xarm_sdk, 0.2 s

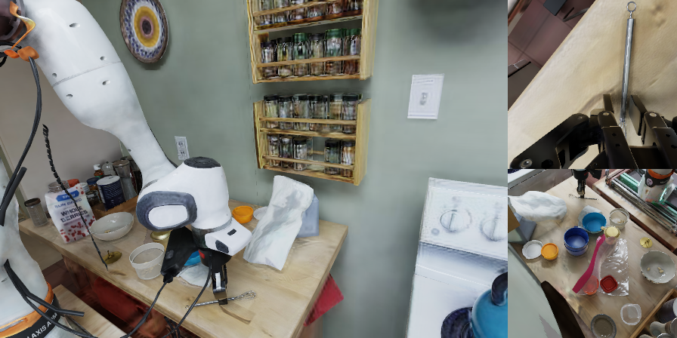R 296 -235 25, 0 0 -100, 77 64 0, 22. Camera -69 -608 546, 77 53 -37, 54 -84 -8
arm.set_servo_cartesian([295.6, -234.6, 24.9, 179.8, 0.0, 130.0])
arm.set_gripper_position(213)

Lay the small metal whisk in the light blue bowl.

arm.set_servo_cartesian([302.7, -232.3, 16.3, 179.9, -0.2, 130.6])
arm.set_gripper_position(217)
